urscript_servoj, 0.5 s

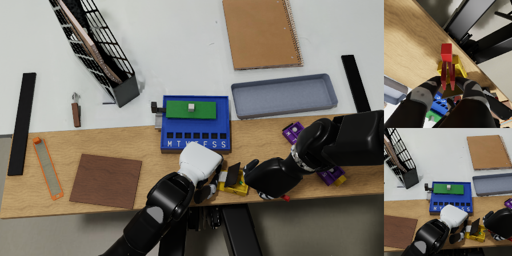R joints -108 -36 133 -13 -70 -11 -26, 351 -109 95, 22 20 -95, -76 65 -4, 15, tips 6 55 209, 13 87 202, -3 54 137, -25 64 135, -47 75 135. L joints -28 5 -31 -15 77 6 -59, 395 -14 30, -2 -52 -85, 95 -27 15, 0, tips 10 68 195, 17 122 182, 25 88 133, 47 95 126, 69 106 120. Camera 119 51 891, 42 0 -91, -1 -100 0
servoj([-1.8766, -0.6361, 2.3198, -0.2205, -1.2296, -0.2004, -0.4478]) # right
rq_move(214) # right
set_thumb([0.006, 0.055, 0.209]) # right
set_index([0.013, 0.087, 0.202]) # right
set_middle([-0.003, 0.054, 0.137]) # right
set_ring([-0.025, 0.064, 0.135]) # right
set_little([-0.047, 0.075, 0.135]) # right
servoj([-0.4869, 0.0855, -0.5340, -0.2608, 1.3455, 0.0974, -1.0254]) # left
rq_move(255) # left
set_thumb([0.010, 0.068, 0.195]) # left
set_index([0.017, 0.122, 0.182]) # left
set_middle([0.025, 0.088, 0.133]) # left
set_ring([0.047, 0.095, 0.126]) # left
set_little([0.069, 0.106, 0.120]) # left

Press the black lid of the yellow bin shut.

servoj([-1.9220, -0.7146, 2.3425, -0.2528, -1.2487, -0.2158, -0.4806]) # right
rq_move(225) # right
set_thumb([0.006, 0.055, 0.210]) # right
